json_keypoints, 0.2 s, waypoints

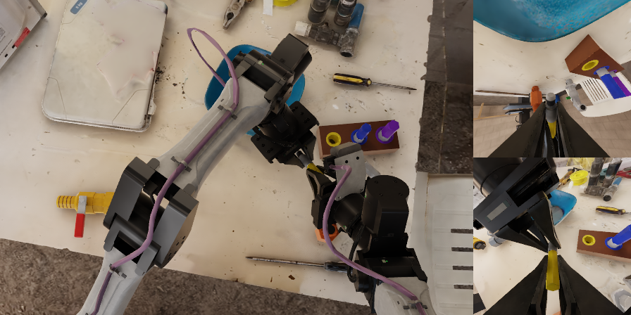R 350 -88 107, 62 54 -57, 50 -83 -25, 12. L 377 -65 94, -27 -53 -80, 73 -66 19, 14. Camera 142 12 990, 23 4 -97, 17 -99 0
{"right": {"points": [276.4, -153.0, 175.6, 342.5, -74.7, 111.0, 358.5, -101.6, 102.9]}, "left": {"points": [409.3, -1.2, 189.9, 389.6, -76.5, 97.0, 364.5, -53.8, 90.3]}}

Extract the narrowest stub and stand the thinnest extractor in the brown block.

{"right": {"points": [276.6, -153.0, 176.8, 345.7, -79.8, 110.7, 355.6, -96.4, 105.7]}, "left": {"points": [409.9, -1.4, 190.3, 397.9, -83.3, 99.2, 358.1, -46.8, 88.2]}}
